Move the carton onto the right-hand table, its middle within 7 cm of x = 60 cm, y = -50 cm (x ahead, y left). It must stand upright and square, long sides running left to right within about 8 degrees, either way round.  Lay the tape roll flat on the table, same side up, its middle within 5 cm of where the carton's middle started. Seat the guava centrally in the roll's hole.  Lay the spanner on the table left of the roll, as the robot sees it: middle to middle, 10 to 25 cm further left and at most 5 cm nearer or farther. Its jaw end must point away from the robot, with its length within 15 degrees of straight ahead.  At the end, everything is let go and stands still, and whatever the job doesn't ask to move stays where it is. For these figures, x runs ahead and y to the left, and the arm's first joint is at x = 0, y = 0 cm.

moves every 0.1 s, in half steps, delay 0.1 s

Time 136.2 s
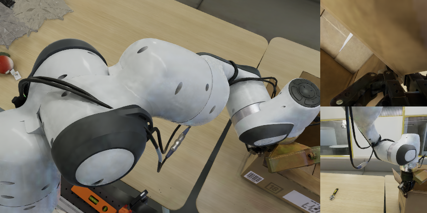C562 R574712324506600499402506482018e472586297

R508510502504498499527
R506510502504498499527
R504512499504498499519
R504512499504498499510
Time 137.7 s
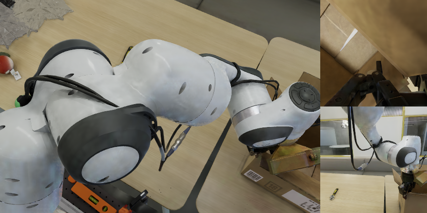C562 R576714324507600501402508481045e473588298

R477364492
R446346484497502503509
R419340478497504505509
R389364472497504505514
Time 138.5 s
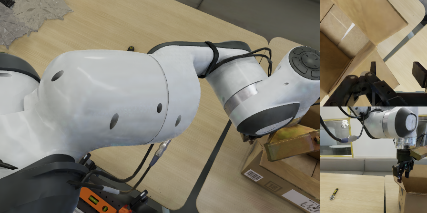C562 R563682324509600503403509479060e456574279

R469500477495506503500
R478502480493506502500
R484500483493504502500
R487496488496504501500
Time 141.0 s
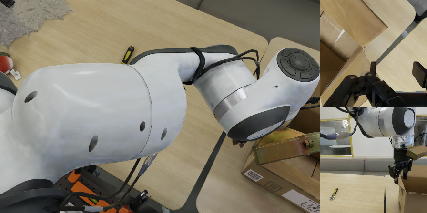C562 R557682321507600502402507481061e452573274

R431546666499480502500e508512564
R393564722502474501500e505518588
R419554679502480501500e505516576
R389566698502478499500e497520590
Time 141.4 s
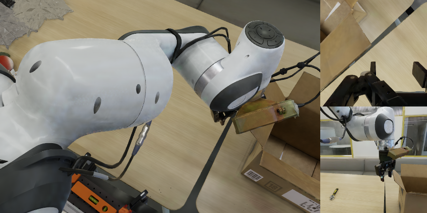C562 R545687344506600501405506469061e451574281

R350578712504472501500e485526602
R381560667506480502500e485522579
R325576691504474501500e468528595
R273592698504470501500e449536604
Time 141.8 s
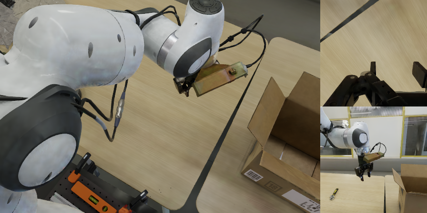C562 R525696369505600501410505457061e450576291

R321572651504476501500e457530582
R267590653503472503500e436538591
R226604636503470503500e417546592
R291580599503478503500e434538569
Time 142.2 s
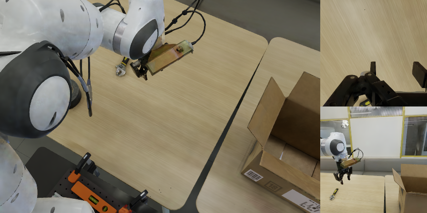C562 R487709395503600502419504441061e441580305

R248594584501474502500e413544570
R223602559501472502500e399550562
R295578540503480503500e422540545
R269586521501480502500e407546539
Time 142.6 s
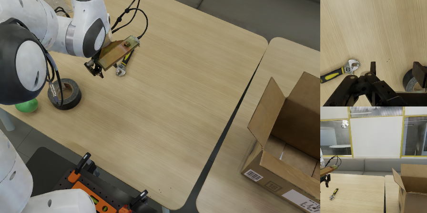C562 R446723405502600501430502429061e428585313

R267590498501478502500e401548531
R255592478501478502500e393550521
R269590465501480502500e395550513
R315576463501484502500e411544507
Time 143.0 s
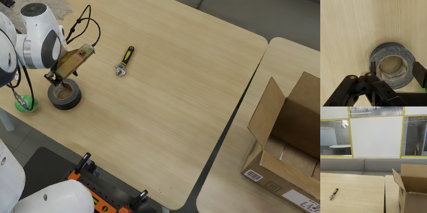C562 R409735402501600499441500419061e413591316

R383554479503492503500e440534507
R450530501e471522509
R490512516
R506502522503504503500
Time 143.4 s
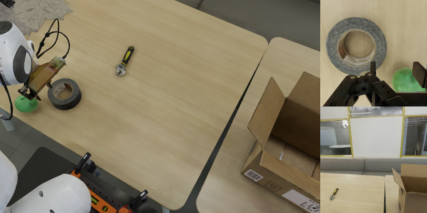C562 R388744396502600499447500415061e403595316

R507500520503504505500
R504500518503504505500
R502502515
R501502513
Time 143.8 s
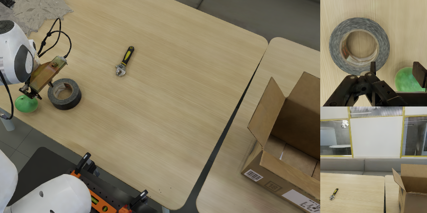C562 R389743397501600499445500416061e403596317

R498504508
R497504503
R496504501
R496502499
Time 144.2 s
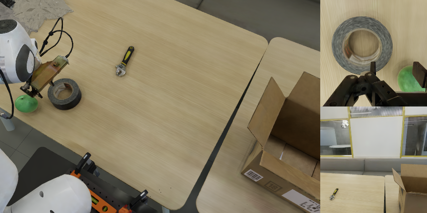C562 R389744398500600500445500417061e403596317

hold
hold
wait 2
R511524499
R521548497
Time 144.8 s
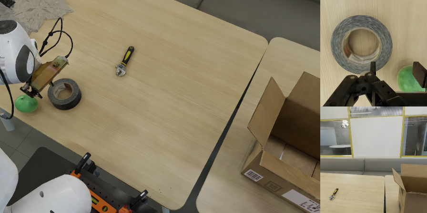C562 R389744398500600500445500416061e403597318

R526576497
R526594497
R515594498
R506588502
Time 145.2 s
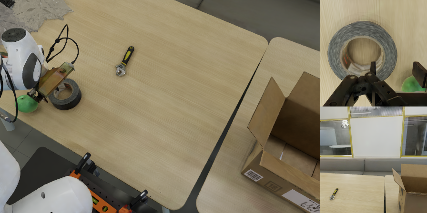C562 R392751397499600500445500416061e403600322

R498570506
R496554507
R496536507
R498524508
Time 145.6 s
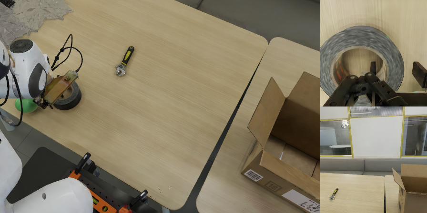C562 R393763397500600500445500416061e402608327

R498512506
R498506506
R499502504501500498460
R499500502501500498460
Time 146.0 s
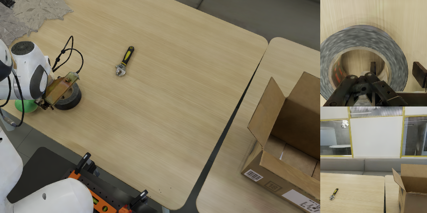C562 R393766397500600500445500416059e401610329

R500500500501500498460
R500502500501500498460
R500502500501500498461
R500502500501500498470
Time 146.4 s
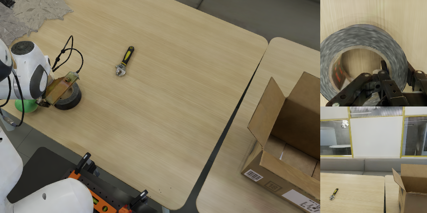C562 R393766398500600500445500416030e401611329

R500502500501500498470
R500502500501500498470
hold
hold
hold
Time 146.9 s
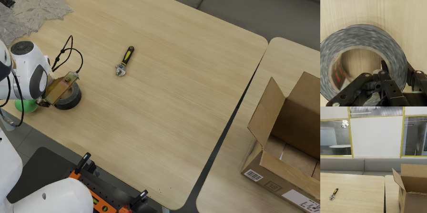C562 R393766398500600500445500416030e401611329

hold
R500498500
R500494500
R500474500
R500456500
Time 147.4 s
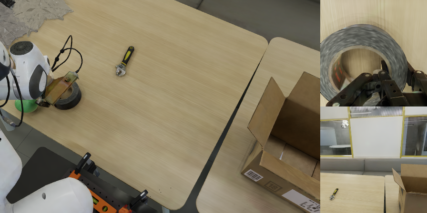C562 R393766398501600500446501416030e401610328

R519424499
R537394500
R535400493
R527416482495500503490
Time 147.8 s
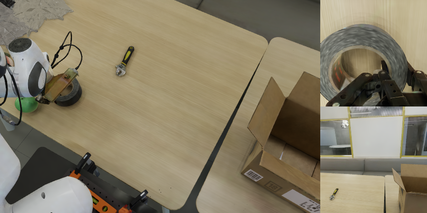C562 R394762401502600503445503417030e400609327

R517440474493498502490
R510458472493496502490
R509468473493496502490
R509470475495496503490
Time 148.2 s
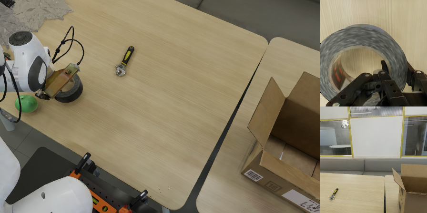C562 R396757400501600502444502417030e402604324

R507468483
R505470491
R501476498
R498488499
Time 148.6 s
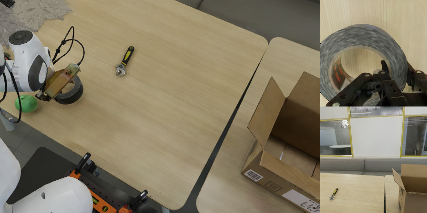C562 R397753398501600500445501417030e404601323

R496498501
R496508501
R497510503
R499510504
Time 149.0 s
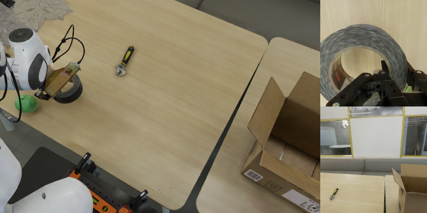C562 R397751397499600500445500416030e405599322

R500508506
R502508507
R502508507
R500508506
R500506508
R497504510
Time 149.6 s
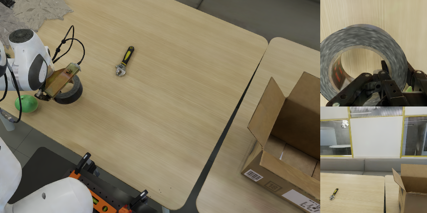C562 R397752397500600499445499416030e405600322

R497502510
R497502510
R498502506
R499500504
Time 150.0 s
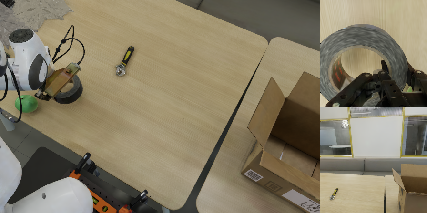C562 R397753397500600500445500416030e405600323

hold
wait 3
R530500496
R558500493
R587500490
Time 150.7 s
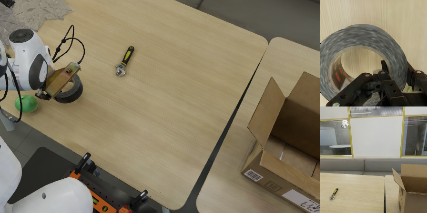C562 R398753398500600501446500416030e406601323

R604500484
R608498481
R576494479
R568490477
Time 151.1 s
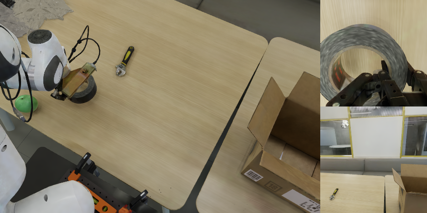C562 R413754398501600500445501416030e411601325

R566488476
R575486475
R560484477
R564482476
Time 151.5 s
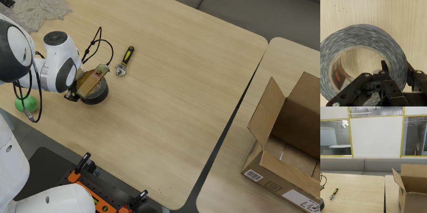C562 R425755398502600500446501416030e415600327

R569482475
R577482475
R558482476
R560482477
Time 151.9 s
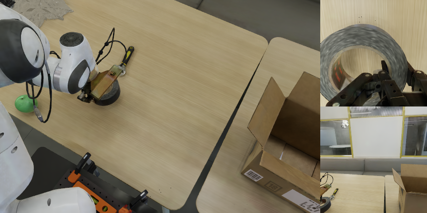C562 R437756396502600500446501416030e421600328

R562482477
R573482476
R556482478
R560482477
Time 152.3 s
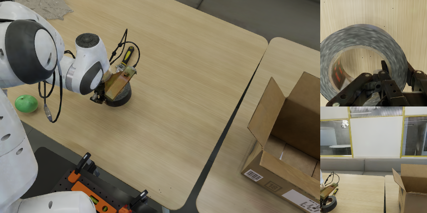C562 R448756395502600500446501416030e426600329

R562482477
R572484478
R553484481
R559484483
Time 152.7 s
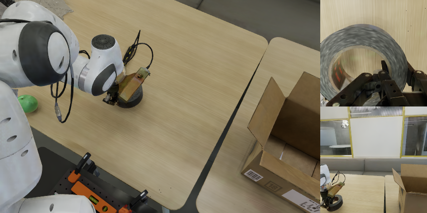C562 R460756393502600500446501416030e432600329

R562484485
R572486486
R555486490
R560494491
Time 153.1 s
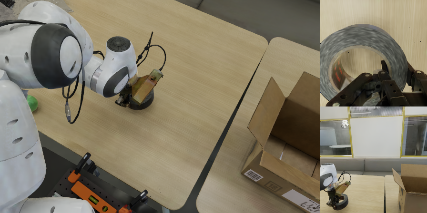C562 R471755391502600500446501416030e438600329

R562502492
R564508494
R553534496
R536558497
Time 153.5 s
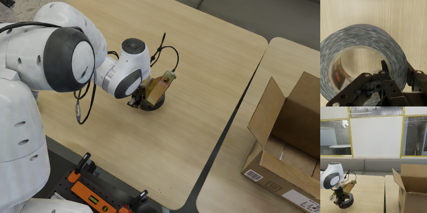C562 R482755390502600501446502416030e443601330

R514564502
R501560504
R495546509
R495532509
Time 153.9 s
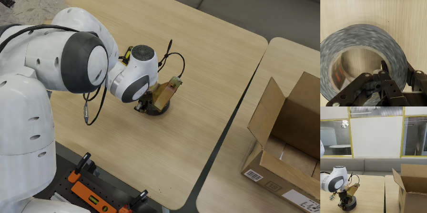C562 R486763388501600499446500416030e447606333

R497516510
R498506508
R498500506501502502529
R499500504501502502529
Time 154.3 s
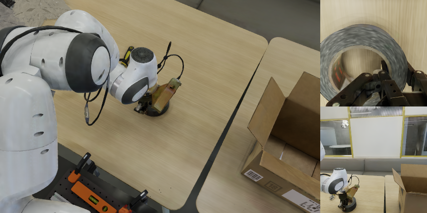C562 R485766389501600499446500416030e448609334

R498502501501502502529
R496502499501502502522
R497504495499500502513
R497504495499500502505
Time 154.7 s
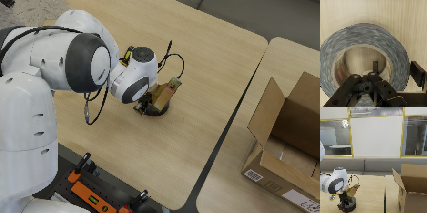C562 R486766390501600500445501416056e448609334

R497504495
R497504495
R497502495
R499502498
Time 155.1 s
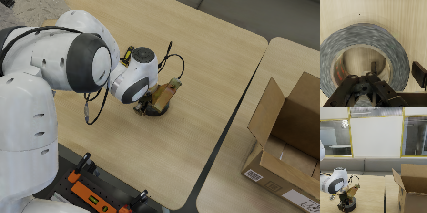C562 R486766390500600500445500416059e448609334

hold
hold
hold
R498478499500500500521
R498458499500500500521
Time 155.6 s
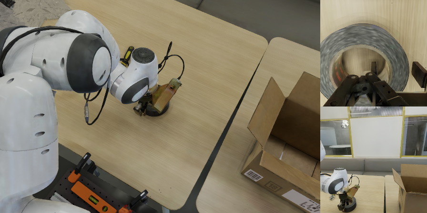C562 R485766390500600500445500416060e448609334

R498414499500500500527
R499372496500500500519
R495356488498500499510
R490356483
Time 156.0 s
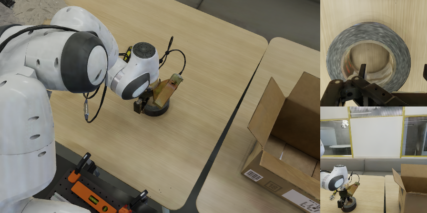C562 R487759392500600502445502416088e447605332

R486396476
R487438472494502500500
R489470470494502500500
R495488474492504498500
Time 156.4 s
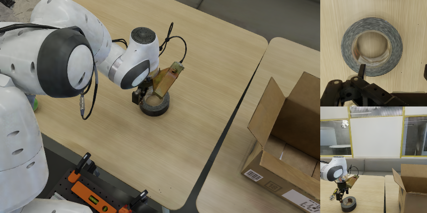C562 R486745393499600503447502416089e444595324

R498490477492504498500
R499488481495502497500
R497486487
R496488493
